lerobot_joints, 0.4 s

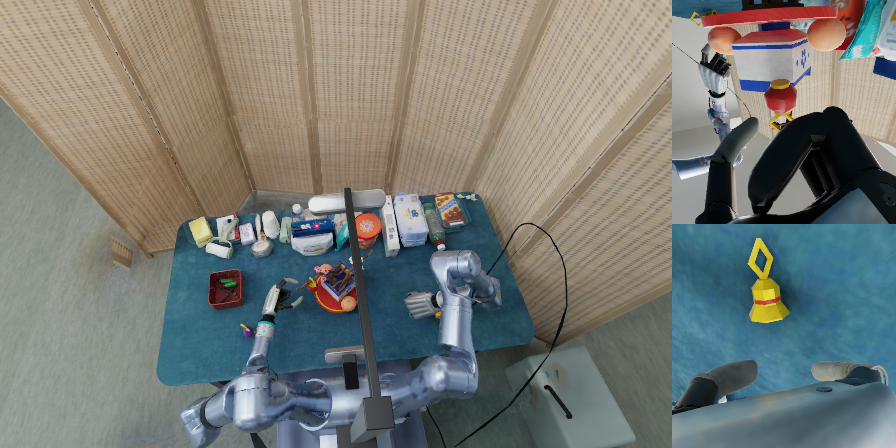R joints 84 -69 -66 -95 -99 75 -46, 300 -298 105, 27 -40 -88, -17 88 -45, 43, tips -10 89 123, -22 129 146, -32 80 99, -43 85 79, -59 88 69. L joints 2 -105 -34 -87 -76 -45 -210, 378 147 141, 29 -95 11, 95 30 7, 49, tips 16 88 127, 33 134 145, 27 81 76, 46 85 70, 60 86 57. Camera -117 35 1324, 54 -3 -84, -8 -100 -2
{"right_j1.pos": 83.5, "right_j2.pos": -69.0, "right_j3.pos": -66.0, "right_j4.pos": -95.0, "right_j5.pos": -99.3, "right_j6.pos": 75.3, "right_j7.pos": -45.8, "right_grip.pos": 41, "right_thumb_x.pos": -9.8, "right_thumb_y.pos": 89.2, "right_thumb_z.pos": 123.4, "right_index_x.pos": -22.1, "right_index_y.pos": 129.4, "right_index_z.pos": 145.7, "right_middle_x.pos": -31.8, "right_middle_y.pos": 79.7, "right_middle_z.pos": 99.4, "right_ring_x.pos": -43.0, "right_ring_y.pos": 84.8, "right_ring_z.pos": 78.6, "right_little_x.pos": -59.3, "right_little_y.pos": 88.0, "right_little_z.pos": 68.5, "left_j1.pos": 1.9, "left_j2.pos": -105.2, "left_j3.pos": -33.8, "left_j4.pos": -86.9, "left_j5.pos": -75.8, "left_j6.pos": -45.1, "left_j7.pos": -209.6, "left_grip.pos": 47, "left_thumb_x.pos": 15.7, "left_thumb_y.pos": 87.7, "left_thumb_z.pos": 126.9, "left_index_x.pos": 33.2, "left_index_y.pos": 134.0, "left_index_z.pos": 144.9, "left_middle_x.pos": 27.2, "left_middle_y.pos": 81.0, "left_middle_z.pos": 75.8, "left_ring_x.pos": 45.7, "left_ring_y.pos": 85.3, "left_ring_z.pos": 70.0, "left_little_x.pos": 60.3, "left_little_y.pos": 85.8, "left_little_z.pos": 57.4}

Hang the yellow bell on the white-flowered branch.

{"right_j1.pos": 86.7, "right_j2.pos": -75.8, "right_j3.pos": -70.0, "right_j4.pos": -90.7, "right_j5.pos": -99.2, "right_j6.pos": 65.8, "right_j7.pos": -38.3, "right_grip.pos": 47, "right_thumb_x.pos": -9.7, "right_thumb_y.pos": 89.4, "right_thumb_z.pos": 123.2, "right_index_x.pos": -22.1, "right_index_y.pos": 129.1, "right_index_z.pos": 145.7, "right_middle_x.pos": -31.8, "right_middle_y.pos": 79.7, "right_middle_z.pos": 99.4, "right_ring_x.pos": -43.0, "right_ring_y.pos": 84.8, "right_ring_z.pos": 78.6, "right_little_x.pos": -59.4, "right_little_y.pos": 87.9, "right_little_z.pos": 68.6, "left_j1.pos": 1.8, "left_j2.pos": -105.1, "left_j3.pos": -33.7, "left_j4.pos": -86.8, "left_j5.pos": -75.9, "left_j6.pos": -45.4, "left_j7.pos": -209.6, "left_grip.pos": 52, "left_thumb_x.pos": 15.5, "left_thumb_y.pos": 88.4, "left_thumb_z.pos": 126.1, "left_index_x.pos": 33.2, "left_index_y.pos": 133.8, "left_index_z.pos": 144.9, "left_middle_x.pos": 27.2, "left_middle_y.pos": 81.0, "left_middle_z.pos": 75.8, "left_ring_x.pos": 45.7, "left_ring_y.pos": 85.3, "left_ring_z.pos": 70.0, "left_little_x.pos": 60.3, "left_little_y.pos": 85.7, "left_little_z.pos": 57.4}
